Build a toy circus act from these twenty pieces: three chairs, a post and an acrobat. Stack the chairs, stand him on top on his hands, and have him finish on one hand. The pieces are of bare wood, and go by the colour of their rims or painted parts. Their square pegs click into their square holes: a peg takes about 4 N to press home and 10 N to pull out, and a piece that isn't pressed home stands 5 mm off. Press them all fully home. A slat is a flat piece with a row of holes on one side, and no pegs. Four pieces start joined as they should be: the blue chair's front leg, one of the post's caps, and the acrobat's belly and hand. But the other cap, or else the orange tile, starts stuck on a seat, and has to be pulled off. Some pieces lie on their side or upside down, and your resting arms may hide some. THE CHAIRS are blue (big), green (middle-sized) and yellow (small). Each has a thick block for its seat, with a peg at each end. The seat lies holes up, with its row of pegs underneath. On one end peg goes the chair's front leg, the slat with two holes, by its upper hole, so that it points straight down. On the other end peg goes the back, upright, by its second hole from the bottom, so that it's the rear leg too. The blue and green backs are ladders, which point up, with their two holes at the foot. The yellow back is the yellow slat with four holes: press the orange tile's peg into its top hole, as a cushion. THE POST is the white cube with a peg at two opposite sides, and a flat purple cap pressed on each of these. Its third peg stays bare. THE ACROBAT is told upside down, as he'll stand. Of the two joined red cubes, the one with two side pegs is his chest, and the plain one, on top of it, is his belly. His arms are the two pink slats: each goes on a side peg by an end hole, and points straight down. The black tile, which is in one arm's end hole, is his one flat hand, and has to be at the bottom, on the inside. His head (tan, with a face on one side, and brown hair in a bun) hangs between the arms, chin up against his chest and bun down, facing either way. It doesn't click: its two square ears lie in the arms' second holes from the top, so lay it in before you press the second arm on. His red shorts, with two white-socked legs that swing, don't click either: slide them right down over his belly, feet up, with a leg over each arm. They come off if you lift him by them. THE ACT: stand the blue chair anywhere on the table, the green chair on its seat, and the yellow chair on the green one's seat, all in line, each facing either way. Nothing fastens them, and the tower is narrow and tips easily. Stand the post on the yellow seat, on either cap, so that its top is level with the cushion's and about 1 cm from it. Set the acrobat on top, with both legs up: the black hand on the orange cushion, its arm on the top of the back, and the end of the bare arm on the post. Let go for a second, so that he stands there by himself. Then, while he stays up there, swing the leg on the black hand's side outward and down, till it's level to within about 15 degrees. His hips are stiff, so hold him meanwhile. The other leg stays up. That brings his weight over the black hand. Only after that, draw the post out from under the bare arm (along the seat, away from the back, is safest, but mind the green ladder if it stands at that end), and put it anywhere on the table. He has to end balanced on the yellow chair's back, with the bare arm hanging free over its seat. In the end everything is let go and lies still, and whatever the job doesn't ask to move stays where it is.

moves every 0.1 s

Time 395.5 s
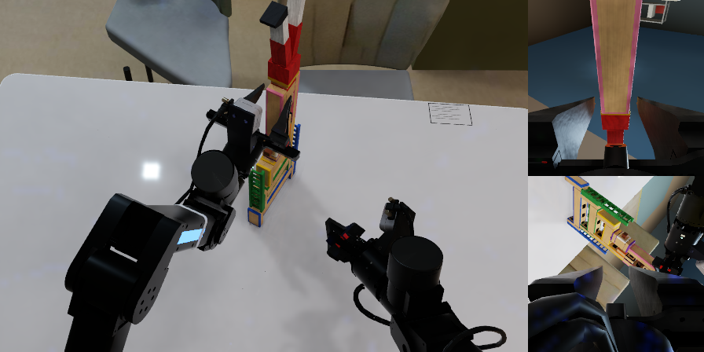C559 R529682336459543580435424507031 L506662388548474583414501551050

R498463535518489502500
R497455541523486501500
R496453541524485499500
R496453541525485498500
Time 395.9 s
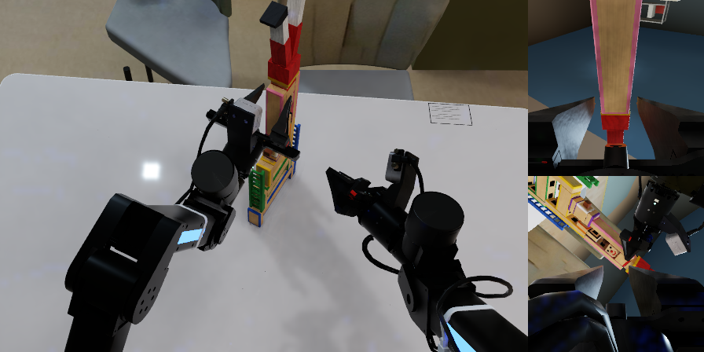C559 R528664354444518581439425474030 L506662388548474583414501550050

R496454540525486497500
R496455539525486495500
R496456539525486494500
R497458539525487492500
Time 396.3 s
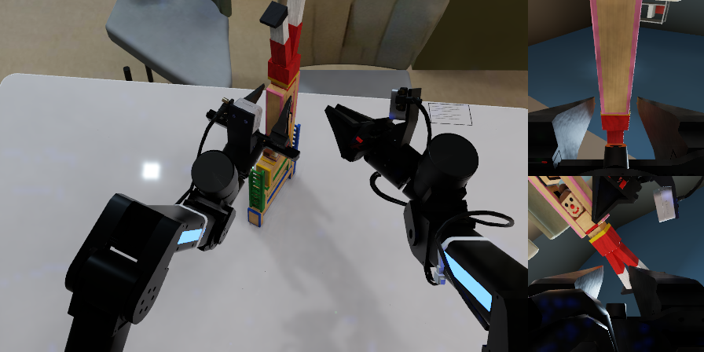C559 R526646371431494572443442441030 L506662388548474583414501550050

R497460539525488491500
R496461539525488490500
R495463539524489489500
R491472533518491491500
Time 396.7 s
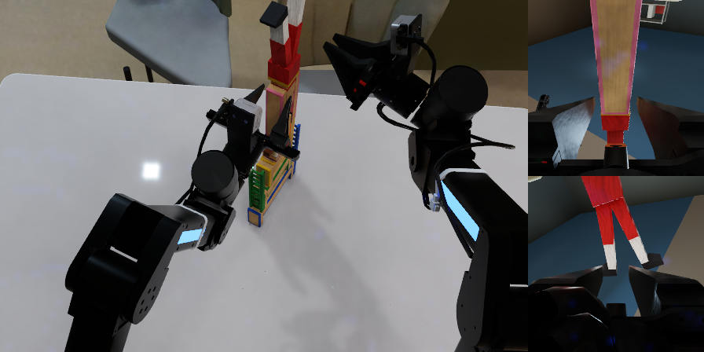C559 R525630385421481559448470420030 L506662388548474583414501550050

R488482528511494493500
R487496519503497496500
R486505512498498498500
R492508507497499500500
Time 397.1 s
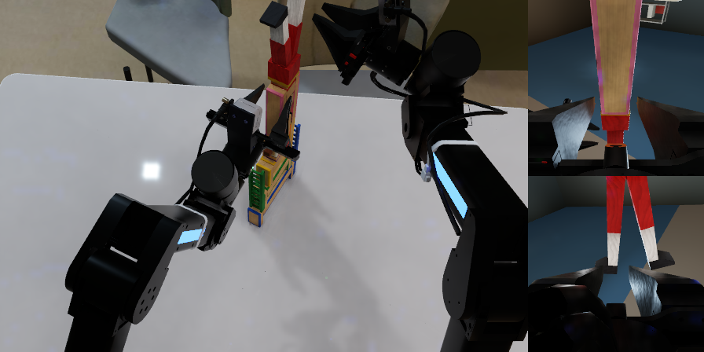C559 R520623393417478552451484415030 L506662388548474583414501550050

R498509505497500500500
R501508504497500500500
R501507504497500500500
R501508504497500501500
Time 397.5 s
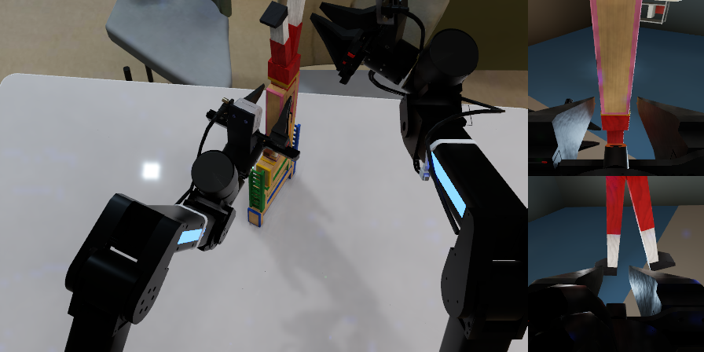C559 R520623393417479552451484414030 L506662388548474583414501550050

R500509503496500501500
R500506502
R500502502
hold
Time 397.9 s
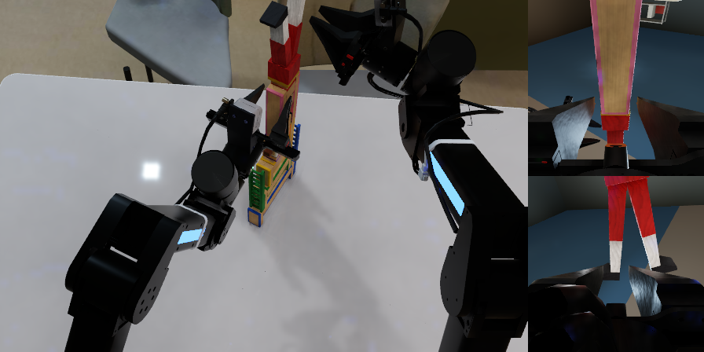C559 R519625394417480552451482415030 L506662388548474583414501550050

hold
hold
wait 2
R493498504 L500501499
R487497508 L500502499
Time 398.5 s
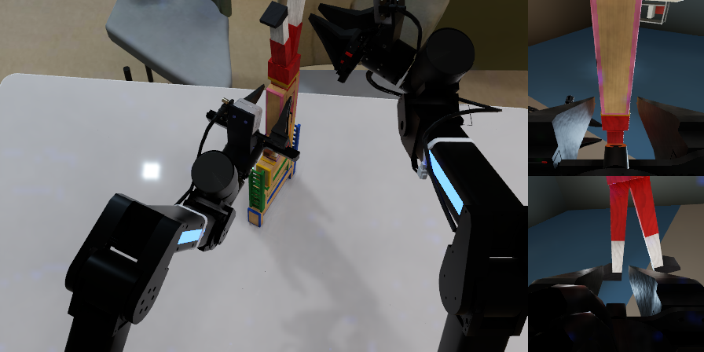C559 R518625395417480553451481415030 L506662388548474584414501550050

R485497508 L500501498
R488498506 L500500499500500500487
R491498505 L500499499500500500487
R492499505 L500498500500500500493
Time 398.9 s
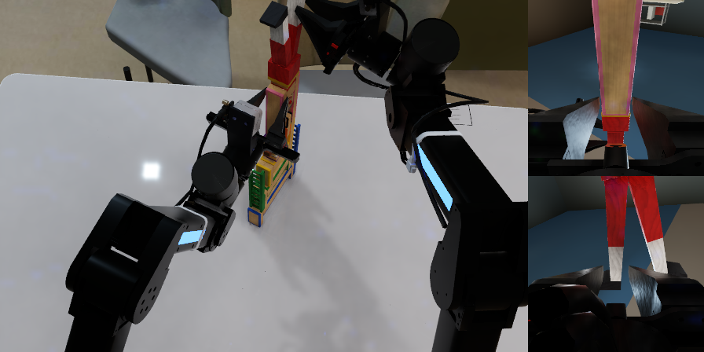C559 R514624397417480553451480415030 L506663388548474584414501550039

R492499504
R494500503
R494499503
R493499503
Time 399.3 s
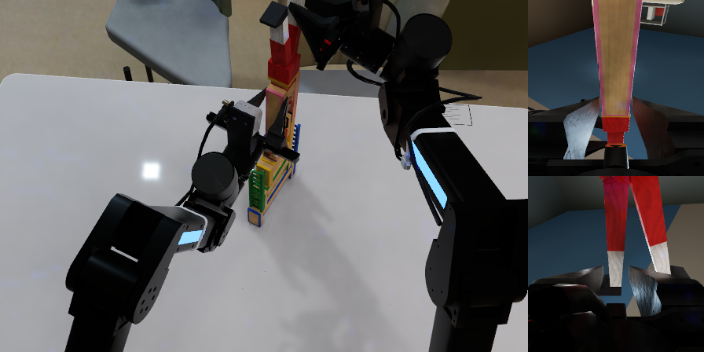C559 R512623398417480553451480415030 L506663388549475584414501550038

R493499503
R496499502501500499491 L500498500501500500461
R498500501501500499491 L500498499501500500461
R499500500501500499495 L500498499501500500469
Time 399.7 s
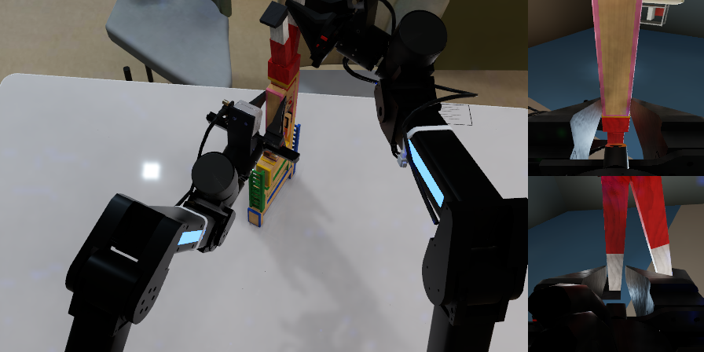C559 R510623399417480553451481415023 L506663388549475584414501550031

L500498500501500500469
L500499500500500500469
hold
hold
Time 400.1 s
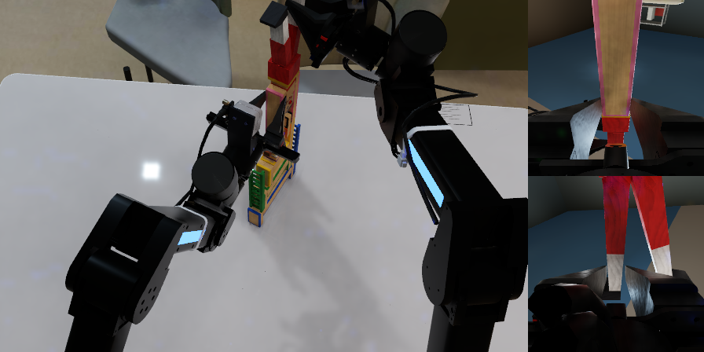C559 R510623399417480553451482415022 L506663388549475584414501550031

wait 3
R503502505494500505500
R506503510487500509500
R509505513482500512500
R510506513481500512500
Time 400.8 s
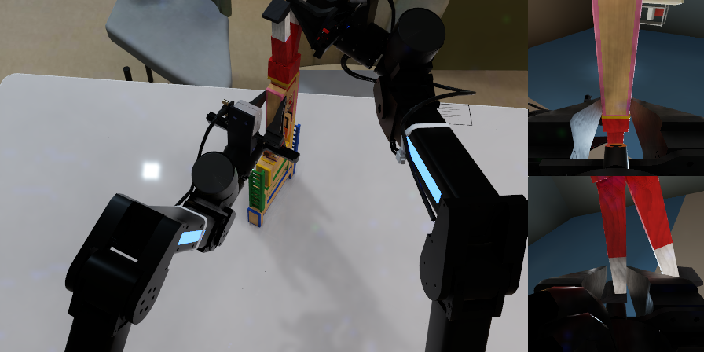C559 R511624402418480555454465418022 L506663388549475584414501550031

R511507513481501512500
R511509514480501512500
R510510514480501512500
R510512513480501512500
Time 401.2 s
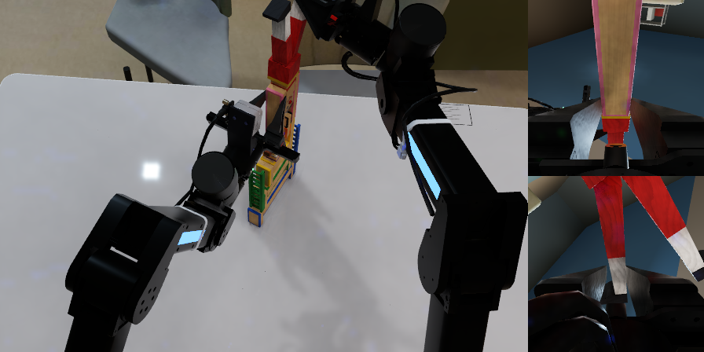C559 R514627407421483559460441430022 L506663388548475584414502550031

R510512512480501512500
R509513511481501512500
R509514511481500512500
R508514510481500512500
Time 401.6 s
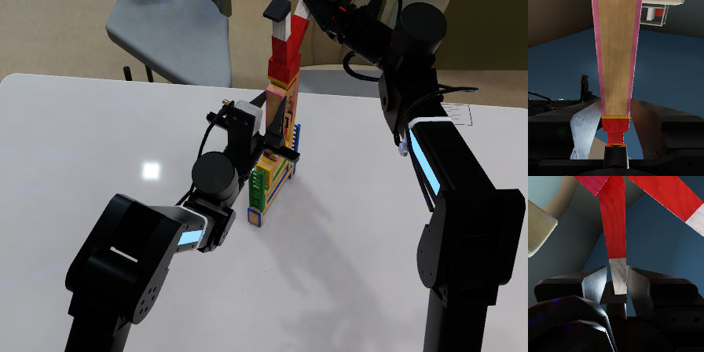C559 R516630410423487562468423445022 L506663388548475584414502550031

R507515509480500512500
R507514508481501512500
R506515507481501512500
R506516506481501512500
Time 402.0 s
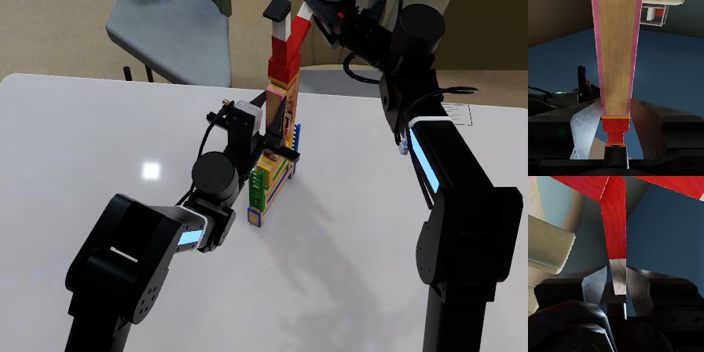C559 R518637413425493565481407469022 L506663388548475584414502550031

R505515505483500512500
R504513504485500510500
R503511503488500508500
R503506502493501505500
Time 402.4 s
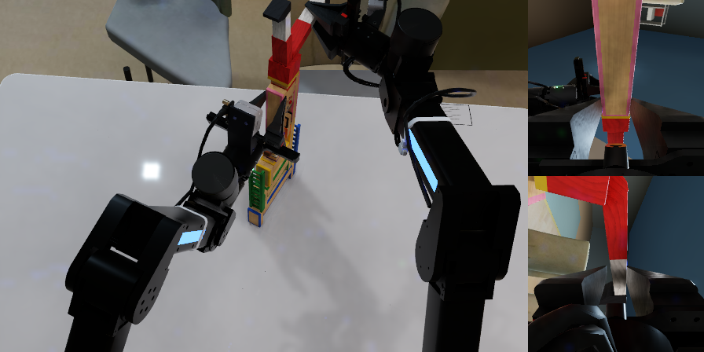C559 R519641414425497566492401486022 L506663388548475584414502550031

R503505501494501504500
R503507501492501505500
R503508501491500506500
R502508501491500506500
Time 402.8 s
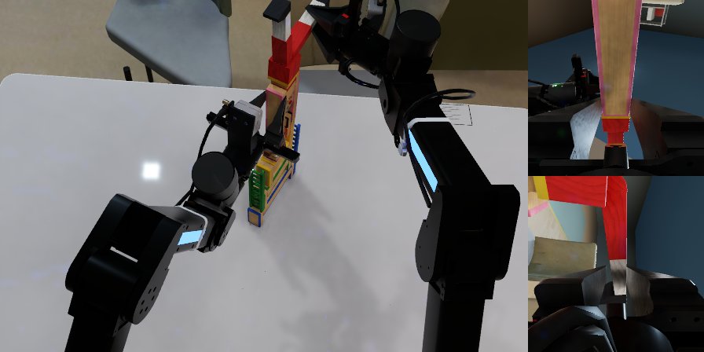C559 R519643415426499567496400495022 L506663388548475584414502550031

R502505501494500504500
R502503501497500502500
R502501500
R502500500
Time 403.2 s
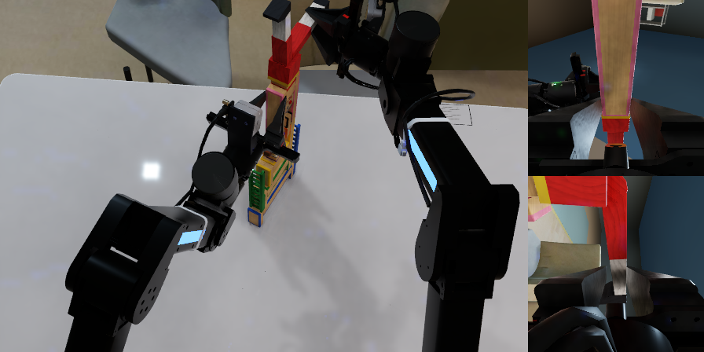C559 R519645415425501567499400500022 L506663388548475584414502550031

R502500501
R502500500
hold
hold
hold
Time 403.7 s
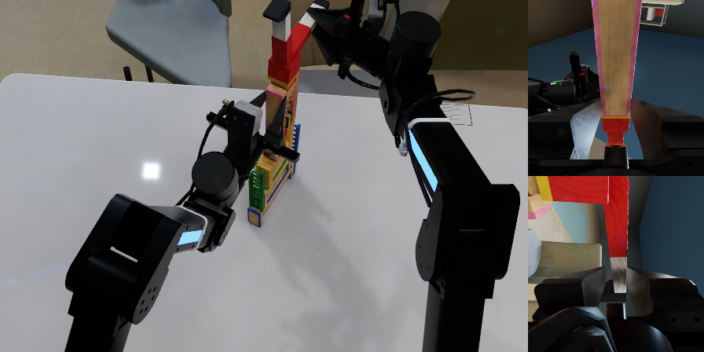C559 R519645415426501567500400501022 L506663388548475584414502550031

hold
R500499500501500500509 L499499500501500500521
R500499500501500500509 L499500500500500500521
R500499500500500500506 L500500500500500500517
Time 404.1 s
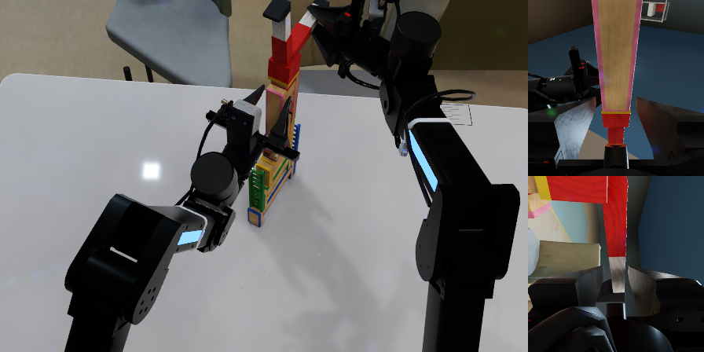C559 R519645415426500567500400500030 L506661387548473583414501550049

L500506501
L500507502
L500506501
L500505501
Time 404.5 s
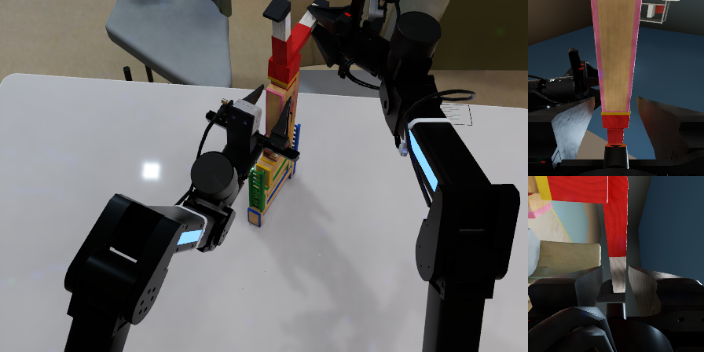C559 R519645415426500567500400500030 L506662388548474584414501550051

R507500494 L500503500
R512500489 L500503500
R512497487 L500502500
R511494489
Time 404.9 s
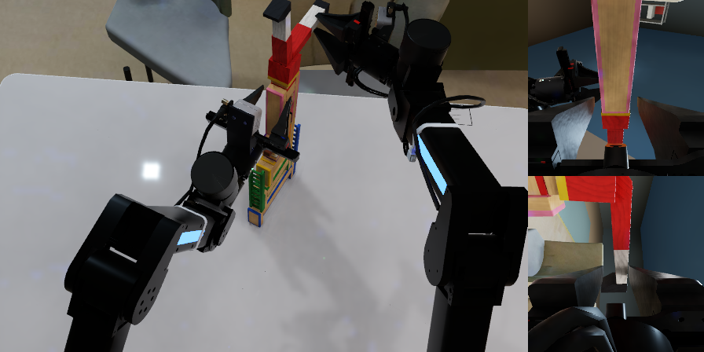C559 R524646412426501567500400502030 L506662388548474584414501550051

R507495491
R503496492
R503496493
R505495493
